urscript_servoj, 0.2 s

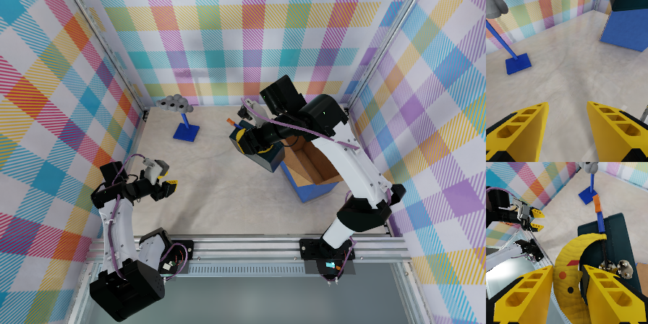R joints 45 97 126 -81 -17 6, 244 -7 361, 22 62 -75, 73 -62 -30, 39. L joints 28 51 41 -52 49 56, 226 281 171, 61 -53 -58, -66 -75 0, 54. Camera -109 0 850, 51 1 -86, 0 -100 -2
servoj([0.7774, 1.7013, 2.1996, -1.4098, -0.3007, 0.0979]) # right
rq_move(149) # right
servoj([0.4836, 0.8921, 0.7115, -0.9105, 0.8546, 0.9713]) # left
rq_move(110) # left

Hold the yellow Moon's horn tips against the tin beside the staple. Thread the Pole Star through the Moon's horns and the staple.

servoj([0.7350, 1.5931, 2.1865, -1.3953, -0.1623, 0.1987]) # right
rq_move(255) # right
